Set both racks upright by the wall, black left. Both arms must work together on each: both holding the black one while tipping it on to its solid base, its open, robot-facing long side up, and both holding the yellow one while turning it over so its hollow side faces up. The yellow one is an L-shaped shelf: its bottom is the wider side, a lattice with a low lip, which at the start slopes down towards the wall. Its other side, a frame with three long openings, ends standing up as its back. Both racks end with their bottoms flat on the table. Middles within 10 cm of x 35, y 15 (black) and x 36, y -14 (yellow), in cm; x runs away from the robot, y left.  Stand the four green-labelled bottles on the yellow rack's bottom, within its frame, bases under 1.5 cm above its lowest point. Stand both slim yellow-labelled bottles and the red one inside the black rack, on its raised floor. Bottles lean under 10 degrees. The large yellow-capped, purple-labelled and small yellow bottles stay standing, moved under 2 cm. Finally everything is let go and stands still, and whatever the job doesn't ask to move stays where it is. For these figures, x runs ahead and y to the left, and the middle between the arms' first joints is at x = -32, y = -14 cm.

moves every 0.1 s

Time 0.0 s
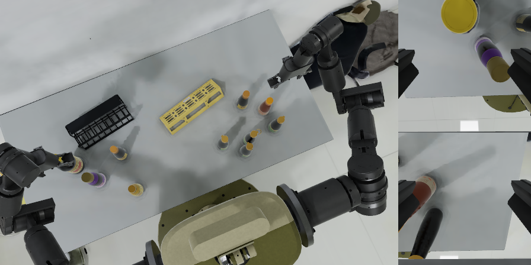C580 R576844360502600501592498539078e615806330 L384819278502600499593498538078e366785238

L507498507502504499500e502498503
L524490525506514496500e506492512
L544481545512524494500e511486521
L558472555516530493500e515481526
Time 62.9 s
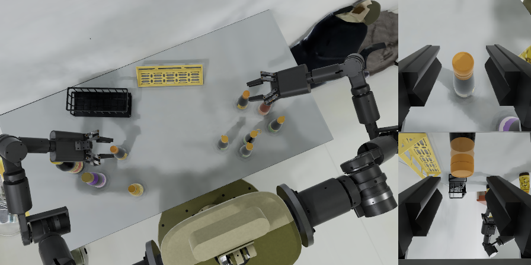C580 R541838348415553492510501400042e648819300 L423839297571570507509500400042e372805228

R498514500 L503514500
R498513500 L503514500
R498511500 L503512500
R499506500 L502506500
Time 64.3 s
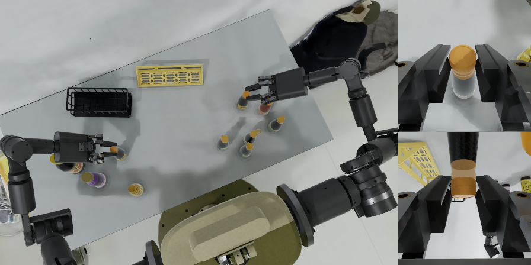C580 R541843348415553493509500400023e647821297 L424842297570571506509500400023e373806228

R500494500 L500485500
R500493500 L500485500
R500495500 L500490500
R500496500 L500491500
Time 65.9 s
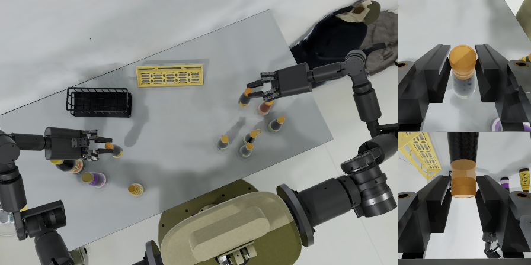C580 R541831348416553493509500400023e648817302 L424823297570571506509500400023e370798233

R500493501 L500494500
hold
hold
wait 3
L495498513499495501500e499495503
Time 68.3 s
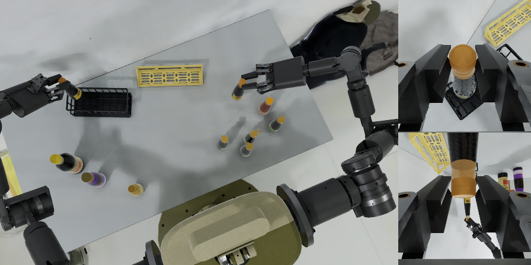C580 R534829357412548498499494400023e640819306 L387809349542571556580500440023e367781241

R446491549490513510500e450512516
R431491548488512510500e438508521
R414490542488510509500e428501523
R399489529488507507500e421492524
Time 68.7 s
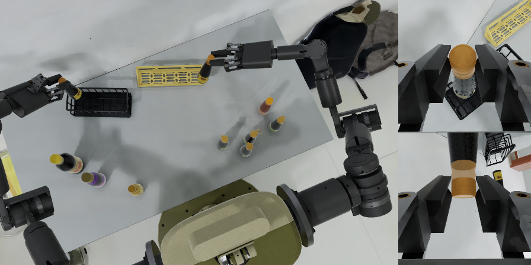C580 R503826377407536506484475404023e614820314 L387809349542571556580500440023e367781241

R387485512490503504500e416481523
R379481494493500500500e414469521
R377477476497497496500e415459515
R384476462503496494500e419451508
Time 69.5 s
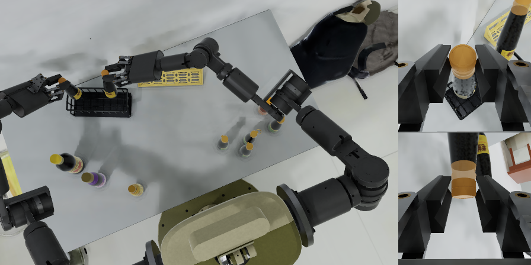C580 R417811354413549504487485402023e555786320 L387809349542571556580500440022e367781241

R459483468515498494500e467462484
R472487477512498496500e477472486
R484492488508499498500e487484491
R494496496503500499500e496494497
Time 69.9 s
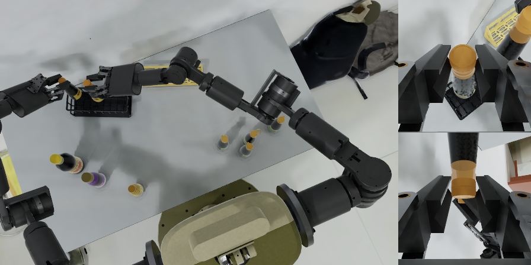C580 R407807346416553509488499401023e546776315 L387809349542571556580500440022e367781241

hold
hold
hold
hold
R500506500 L500506500
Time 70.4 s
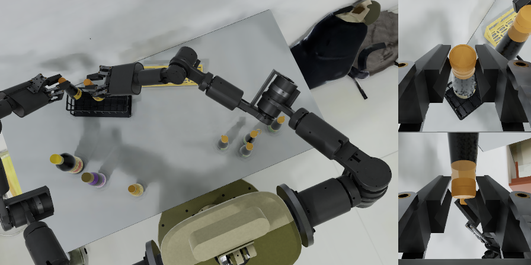C580 R407808347416554510488500401023e545776315 L387809349542571556580501440022e367781241

R500512500 L500512500
R500514500 L500514500
R500515500 L499514500
R500514500 L500515500
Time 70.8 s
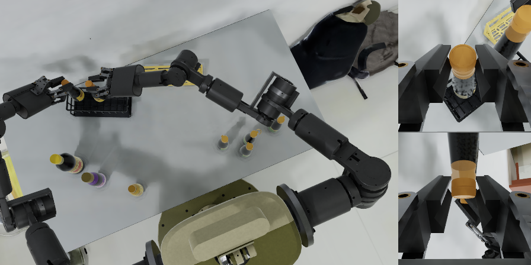C580 R407814347416554510488500401023e546778314 L388814349542571556580500440022e367784239

R500514500 L500515500
R500514500 L500514500
R500512500 L500512500
R500512500 L500512500
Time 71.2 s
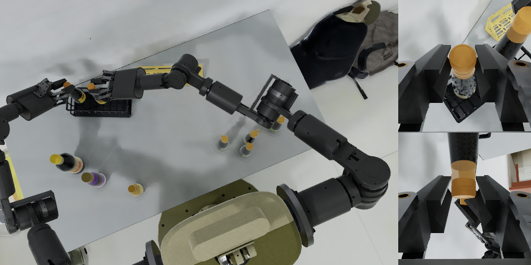C580 R407819346416554510488500401023e546781313 L387820349542571556580500440022e368787238

R500513500 L500513500
R500514500 L500514500500501499500
R499514500500500501500 L500514500
R499514499 L500514500
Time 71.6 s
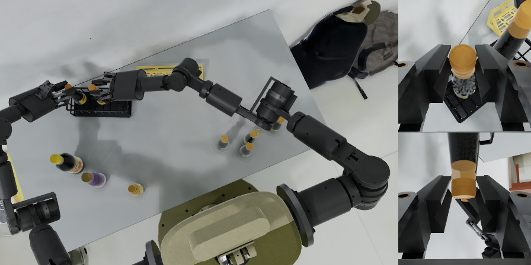C580 R407824347416553510488501401023e546783312 L387826349542571556580500440022e369790237

R500514499 L500515500
R500514500 L501514500
R500512500 L501512500
R500508500 L500509500
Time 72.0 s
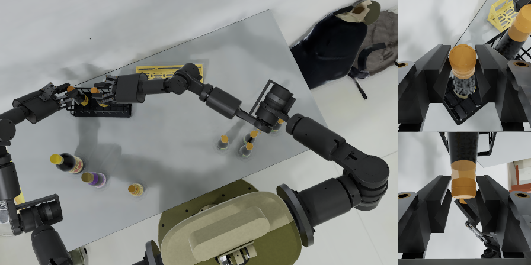C580 R407830346416553510488500401023e546785311 L387831349542571556580500440022e369792237

R500506500e501498502 L500506500
R500504500500500500522e501497502 L500503500500500500522
R500500500500500500522 L500502500500500500522
R500500500500500500517 L500501500500500500517
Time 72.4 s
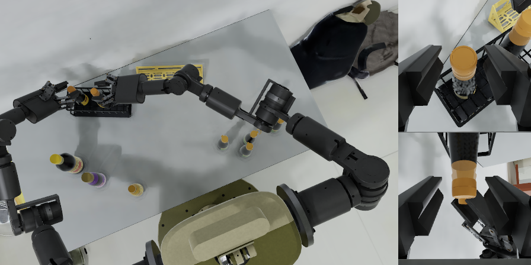C580 R407831346415552510488500401041e546785311 L387832349542571556580500440041e369793236

L500500500500500500505
hold
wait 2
R502495500 L499495499
R504489499 L498489497
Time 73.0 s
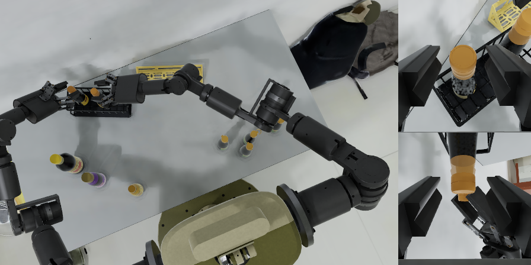C580 R407829346415552510488499401043e546785312 L387831349543571556580500440042e369792236

R505487500 L498487496
R506488500 L498486497
R506487500 L498486497
R505488501 L497486497
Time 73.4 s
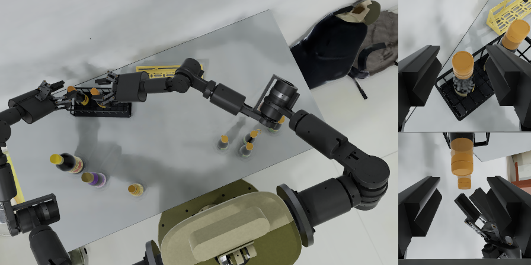C580 R409823345415552510488499401043e549785315 L386825347543571556580500440042e368790236

R505488501 L497486497
R503493500 L499492498
R501498501 L500497500
hold
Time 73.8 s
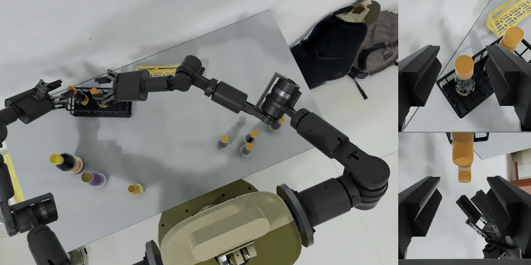C580 R410820345415552510488499401043e551785317 L385822347542571557580500440042e367789236

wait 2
R503502501e502502501
R512508505497499499500e507506504
R524515511493499498500e514512508
R537522517490499497500e521518511
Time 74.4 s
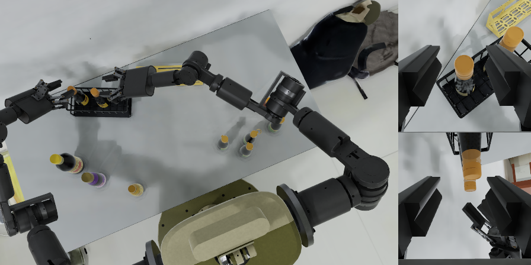C580 R417824349416554505490494401043e556789319 L385822347542571557580500440042e367789236

R548525520489498497500e529524512
R560526522488497498500e537528513
R571523523488496500500e545531512
R583520524490495502500e551532510
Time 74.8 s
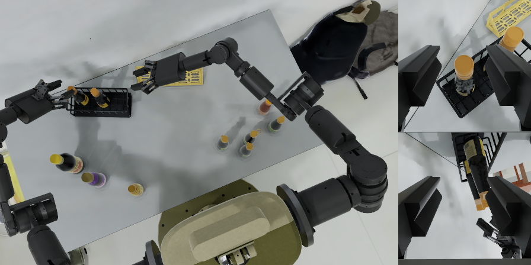C580 R444834357417555491496479402043e572800324 L385822347542571557580500440042e367789236

R593516522492494503500e557531507
R601511517495493503500e561527504
R607505511499491504500e564523501
R611501505503490504500e566519497
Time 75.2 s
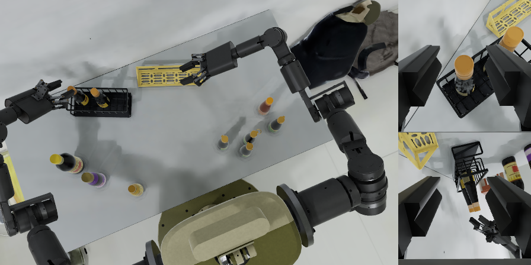C580 R487837363416549479510475404043e597811325 L385822347542571557580500440042e367789236

R612497497506489502500e566514494
R610495488509488501500e564508492
R604493480510487500500e561503490
R595493475510486498500e555498490
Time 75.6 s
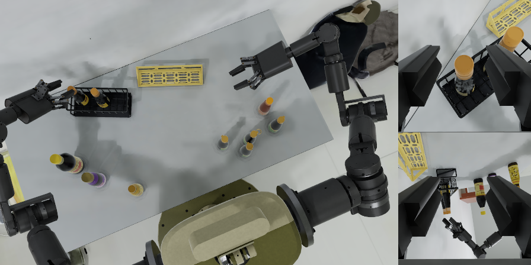C580 R532834356420552470529489405043e623814321 L385822347542571557580500440042e367789236

R584493473511486497500e548494490
R572493473510487497500e541492491
R558494476507488497500e532492493
R542495481505491497500e523492495
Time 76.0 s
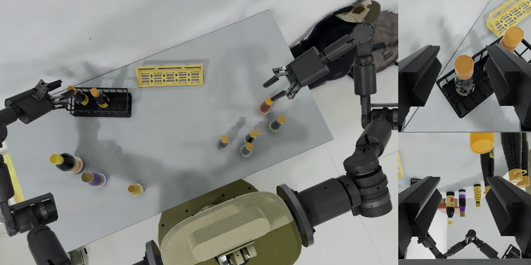C580 R562831344430560462547500412043e638811318 L385822347542571557580500440042e367789236

R524497489503495498500e514496497
R509500496e505499498
R502500499
hold
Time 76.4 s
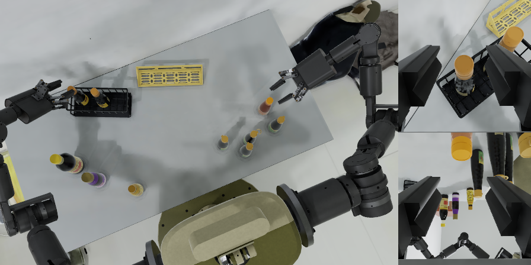C580 R564831343431561462549500413043e641810317 L385822347542571557580500440042e367789236

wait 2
R498506500
R497511499499500502500
R496513498498500503500
R496514498
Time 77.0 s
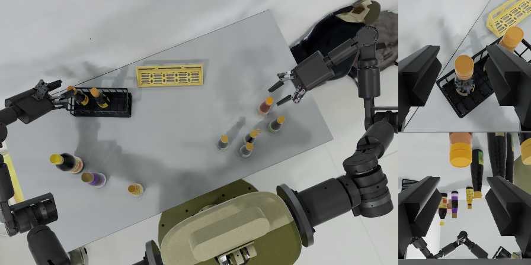C580 R563835342429559461549501413043e641812315 L385822347542571557580500440042e367789236

R496513498499501502500
R497508499
R497509499499500502500
R497511499499500502500
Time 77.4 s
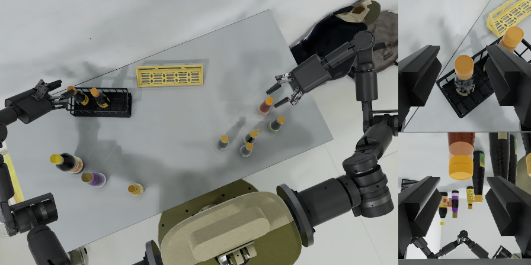C580 R561839342428556460549501413043e640815313 L385822347542571557580500440042e367789236

R496512498498500502500
R496511498
R497510499499500502500
R498509499
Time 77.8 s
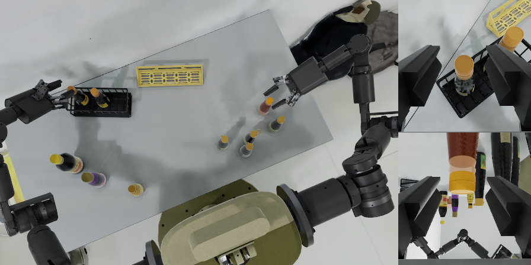C580 R560844341426554459549501413043e639816312 L385822347542571557580500440042e367789236

R498507499
R499503500
hold
R499500500499500501474
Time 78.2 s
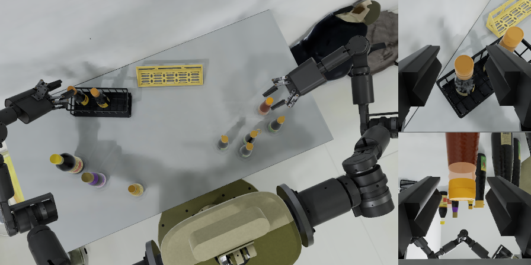C580 R560845341426553459549501413039e639817311 L385822347542571557580500440042e367789236

R500501500499500501474
R500500500500500500483
R500500500500500500495
R500500500500500500495
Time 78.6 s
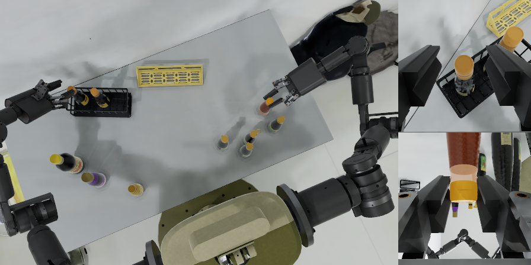C580 R560845341426553459549501413022e638817311 L385822347542571557580500440042e367789236

R500500500500500500495
R500494500500500500505
R500488500
R500486500
R500485500
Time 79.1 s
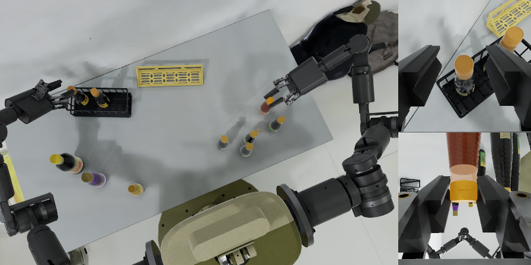C580 R560841341426553459548500413022e639816312 L385822347542571557580500440042e367789236

R500485500
R500491500
R500498500
hold
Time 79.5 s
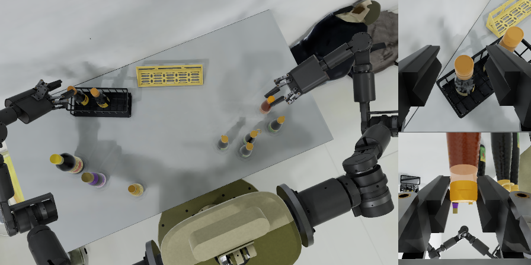C580 R560839341426553459549500413022e638816313 L385822347542571557580500440042e367789236

hold
R493500504499502501500e496501501
R472501514497506502500e484504505
R445501525494510502500e467506510
R419499533492512503500e450505515
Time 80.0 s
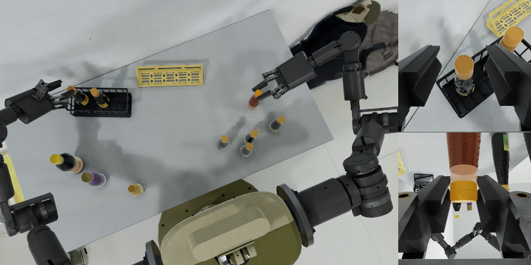C580 R544839349421549464539495408023e628817316 L385822347542571557580500440042e367789236

R396495535491513503500e436502518
R378489530491513502500e425494518
R366482520493511500500e418484517
R360474507496509498500e413472515
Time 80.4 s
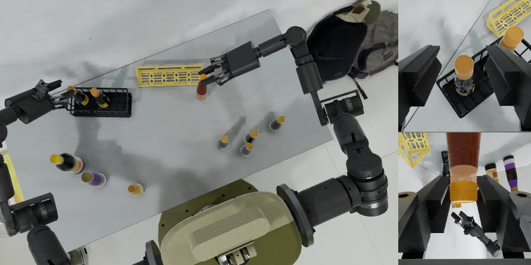C580 R492835361414545474520483404023e598813323 L385822347542571557580500440042e367789236

R362467494500507497500e414462509
R371461481504505496500e419455503
R385458472508504496500e428451496
R403458469512503498500e439453490
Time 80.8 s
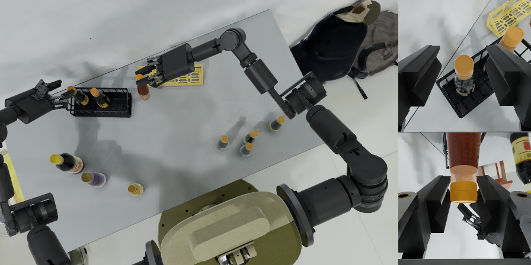C580 R440819353415551484511488401023e567796324 L385822347542571557580500440042e367789236

R424462471512502499500e452459487
R446470476510502500500e466468488
R469481485507501500500e481481492
R488492494e492492497
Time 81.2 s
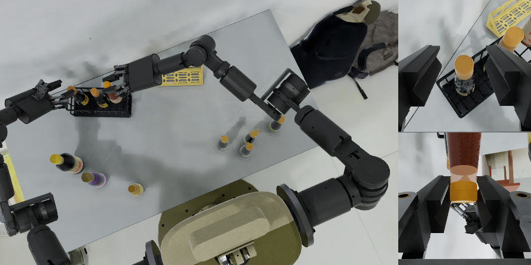C580 R421809345416553492510500400023e553784320 L385822347542571557580500440042e367789236

R498498499
hold
hold
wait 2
R500506500
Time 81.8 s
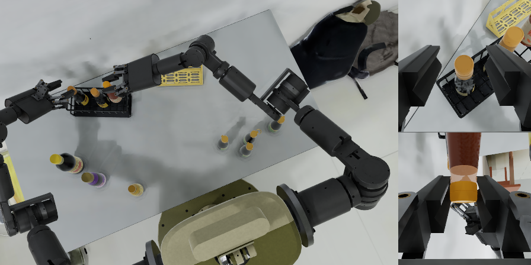C580 R420810345416553492509500400023e553784320 L385822347542571557580500440042e367789236

R500512500
R499513500
R500514500
R500514500
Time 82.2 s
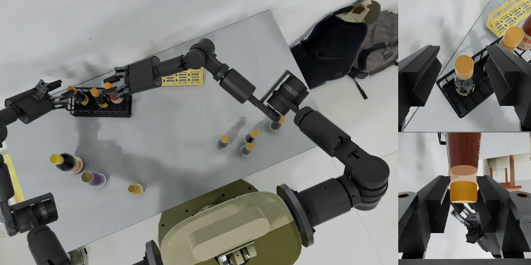C580 R420815345416553492509500400023e553786319 L385822347542571557580500440042e367789236

R500514500
R500514500
R500511500
R500512500e504502503
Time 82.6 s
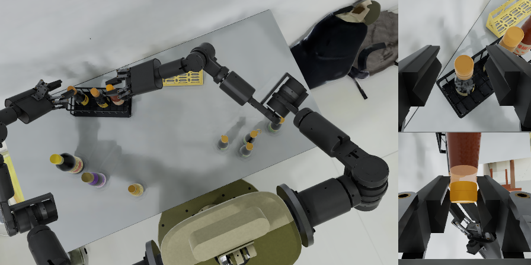C580 R420821345416553492509500400023e554789318 L385822347542571557580500440042e367789236

R500513500e505502503
R500513500
R500514500
R500514500
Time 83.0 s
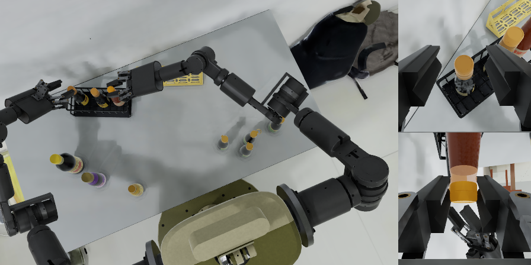C580 R421826346416553493509501400023e555790318 L385822347542571557580500440042e367789236

R500514500
R500514500
R500511500
R500507500
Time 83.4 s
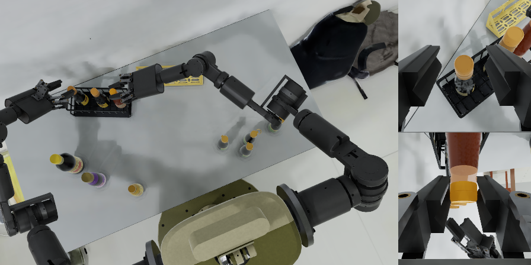C580 R421832345416554492509500400023e555792317 L385822347542571557580500440042e367789236

R500506500
R500503500500500501522
R500500499500500501522
R500500500500500500517
